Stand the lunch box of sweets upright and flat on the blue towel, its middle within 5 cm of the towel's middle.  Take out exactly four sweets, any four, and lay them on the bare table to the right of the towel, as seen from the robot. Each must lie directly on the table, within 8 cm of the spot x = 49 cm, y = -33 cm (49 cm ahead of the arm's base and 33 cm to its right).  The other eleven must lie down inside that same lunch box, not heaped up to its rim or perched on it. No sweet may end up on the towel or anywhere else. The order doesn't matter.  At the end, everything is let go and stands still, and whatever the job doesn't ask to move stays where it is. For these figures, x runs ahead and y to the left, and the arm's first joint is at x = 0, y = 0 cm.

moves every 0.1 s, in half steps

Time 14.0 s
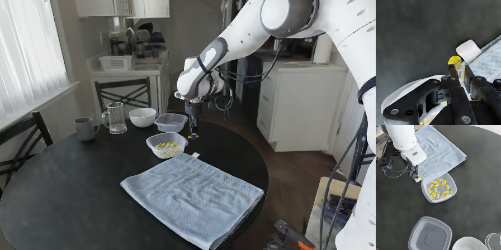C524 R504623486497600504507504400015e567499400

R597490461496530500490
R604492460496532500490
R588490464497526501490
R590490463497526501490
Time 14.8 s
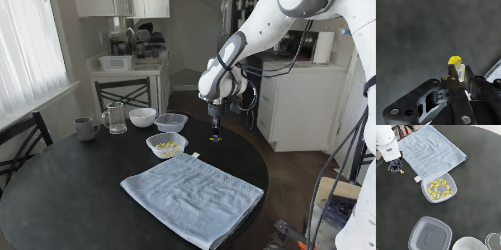C524 R529624481500600502484502401015e575489395

R590490463497528501490
R599490462497532501490
R582490466497526503490
R582496466497530503490
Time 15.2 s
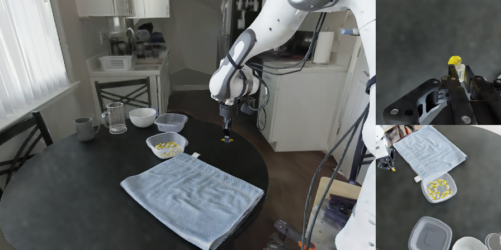C524 R540624479501600501474501404015e578486393

R584502467497534503490
R573532469497528501490
R559556472499520502490
R539568477499512502490
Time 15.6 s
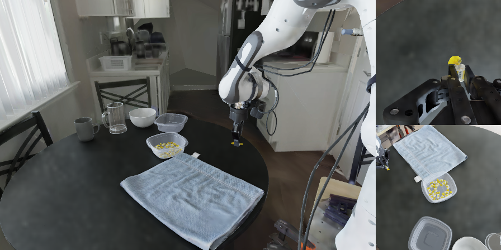C524 R551628475501600500463500407015e581485394

R524578484499508502490
R513582490499506502490
R506570496499506502490
R503556499499506504490
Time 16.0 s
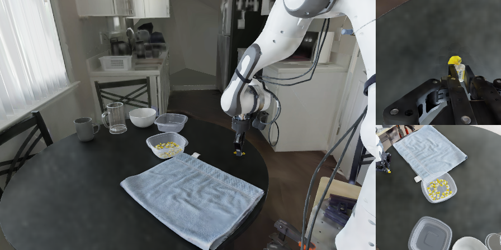C524 R553639473502600500462501408015e579490398

R501536503499506504490
R500522506500504504490
R500510506500504504522
R500504504500504504522
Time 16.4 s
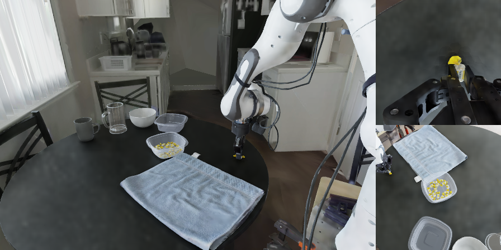C524 R553642473501600500461501408019e578491399

R501488503499504504522
R502474501499504502513
R503436497
R504398491
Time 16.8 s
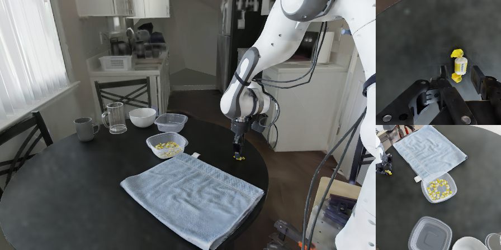C524 R552639475501600501461501408037e579490398

R489376489
R474368490
R459396490496518500500
R448430496496530500500
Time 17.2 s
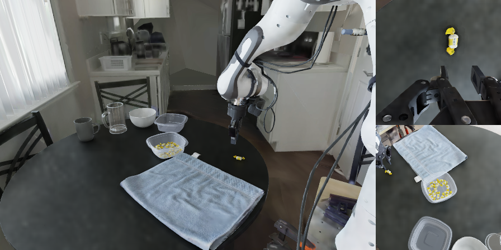C524 R546622476499600501458501409037e581483391

R436464505496536499500
R428488512496538499500
R424498519496538499500
R419506526496536499487
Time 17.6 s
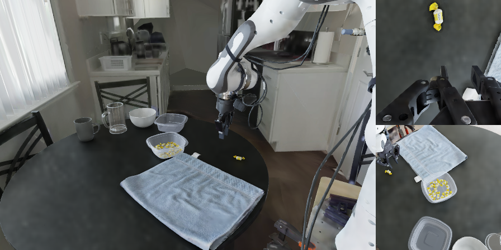C524 R534617477498600502444500417035e577484390

R417510531496536499487
R415512535496536500489
R441512528496528500500
R440510528496528500500
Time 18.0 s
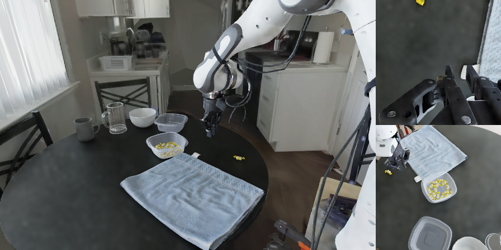C524 R521617481498600502433500426023e572488392

R434510530496532499500
R423506532496534499500
R438508525496526499500
R434510525496528500500
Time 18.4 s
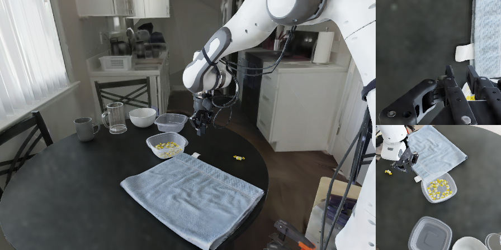C524 R511617484498600503424500435023e567493394

R431510528496530500500
R420508533496534500500
R438508527496526499500
R433510527496526499500
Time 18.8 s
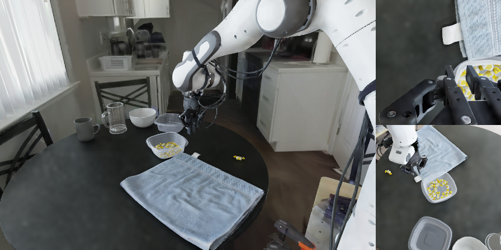C524 R500617487497600503416499445023e562499396

R428510529496530499500
R420508533496534500500
R436508526496526499500
R440510526496524499500
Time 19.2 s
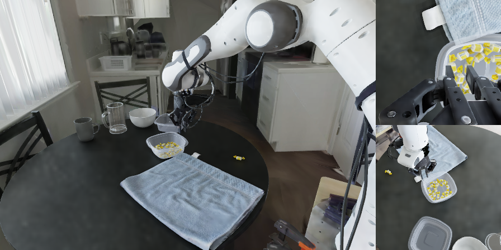C524 R490617490497600503410499456023e557506398

R445510524498522499500
R447510524498522499500
R453508520498520499500
R460508519496518499500
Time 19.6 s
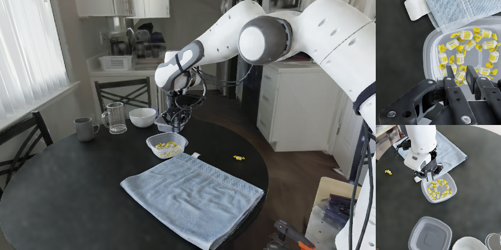C524 R482617493497600504407499464023e554513400

R466508515496514499500
R478508511496510499500
R481508510498510499500
R482508508498510499500
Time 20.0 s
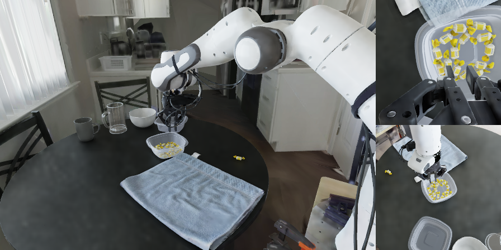C524 R479617494497600504405498468023e552518401

R483506506496510499500
R481506505496510499500
R481506503496510499500
R486506503498508499500
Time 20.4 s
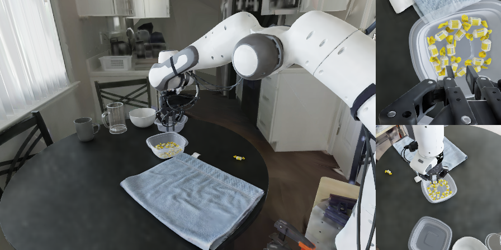C524 R476617495497600504404498470023e551521402

R491506501498506499500
R496506499496506499500
R501506498496504499500
R501504498
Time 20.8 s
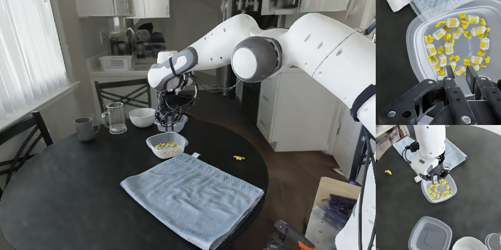C524 R475617496497600504404498471023e551523402

R501504498
R501504496
R501506496
R501506496
R501506496
R501506496
R501506496
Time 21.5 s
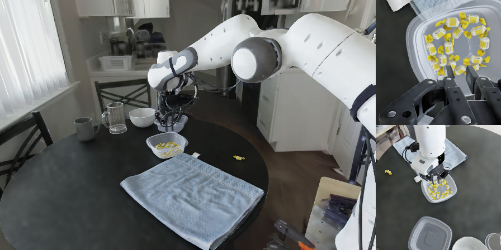C524 R475618496497600504404498471023e551523402

R501504496
R501504498
hold
hold
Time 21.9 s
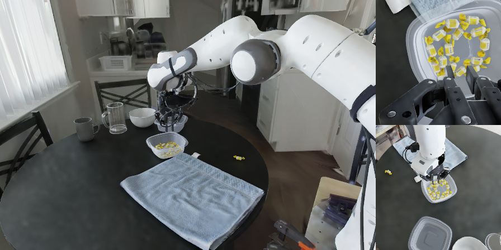C524 R475618495497600503404498472023e550524402

hold
hold
hold
hold
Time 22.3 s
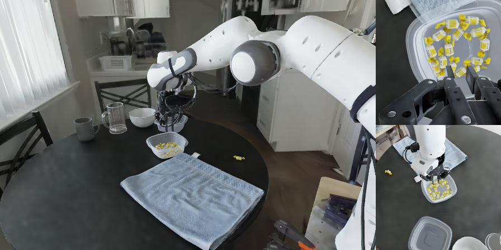C524 R475618495498600502404498472023e550525402

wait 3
R499512502
R497526501
R494554504500502500500
R493578508
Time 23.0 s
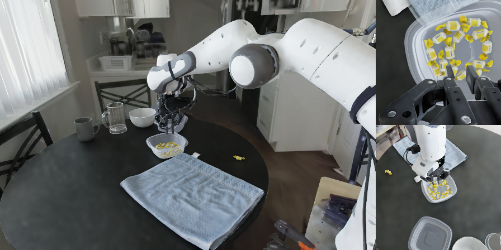C524 R476622495499600502404499473023e549527402

R490578509501504503500
R489586513
R490588515505502504500
R490564515505500504500
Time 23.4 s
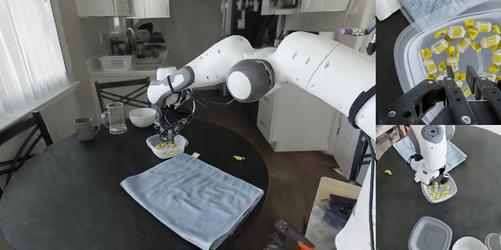C524 R475635494500600501403500474023e548536403

R491548516505500504500
R491534516504500506500
R493524517504500506500
R494520515502500505500
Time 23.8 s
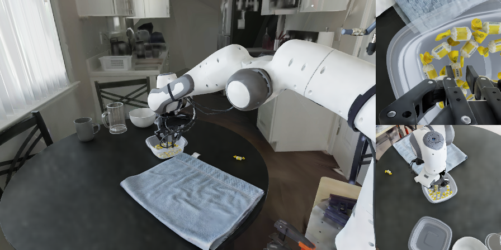C524 R475641495500600502404500474023e548541404

R495520513
R494518510
R496516511
R497520507
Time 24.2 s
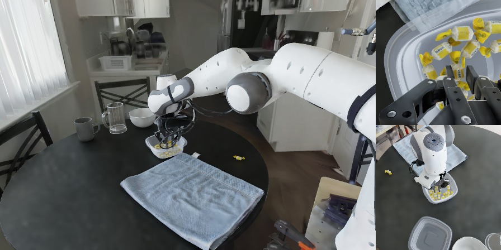C524 R474642495499600503404500473023e548543404

R500520506500502504477
R500518504500502504477
R501520503500502504480
R501520503501500503485
